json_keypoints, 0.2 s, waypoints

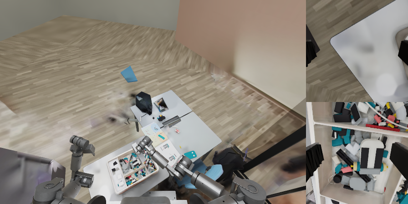R 431 100 153, 22 9 -97, -80 -55 -23, 74. L 419 539 212, 1 0 -100, 2 -100 0, 96. Camera -51 -19 1431, 66 -1 -75, -1 -100 1
{"right": {"points": [405.4, 89.2, 269.3, 469.2, 126.1, 163.5, 393.6, 73.8, 141.8]}, "left": {"points": [417.7, 538.2, 331.9, 420.2, 480.7, 211.7, 417.7, 596.7, 212.2]}}

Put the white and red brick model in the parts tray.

{"right": {"points": [412.2, 84.2, 266.9, 476.3, 119.9, 161.2, 401.9, 68.1, 139.6]}}
